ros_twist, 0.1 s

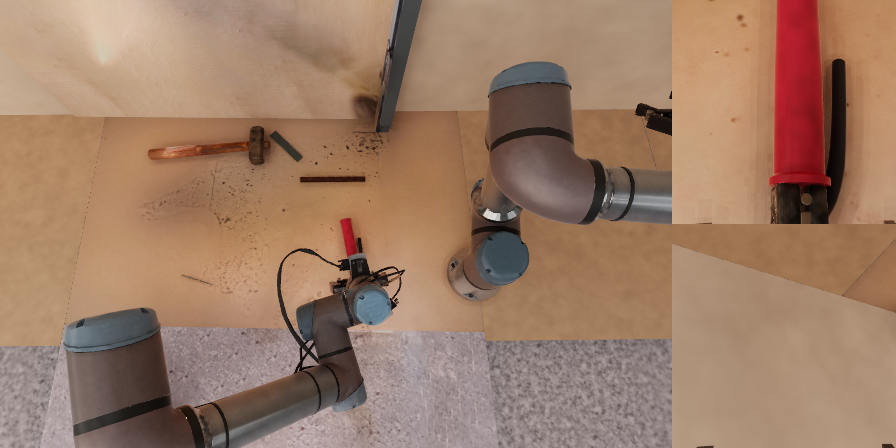R 144 -850 406, 85 0 -53, 2 100 3, 88. L 131 -166 24, 33 -10 -94, -27 -96 1, 88. Camera -16 -32 1103, 28 -13 -95, -43 -90 0

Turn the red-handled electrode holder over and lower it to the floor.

right_twist: {linear: {x: 0.000, y: 0.000, z: 0.000}, angular: {x: 0.00, y: 0.00, z: 0.00}}
right_gripper: {position: 0.088}
left_twist: {linear: {x: 0.000, y: 0.000, z: 0.000}, angular: {x: 0.00, y: 0.00, z: 0.00}}
left_gripper: {position: 0.046}
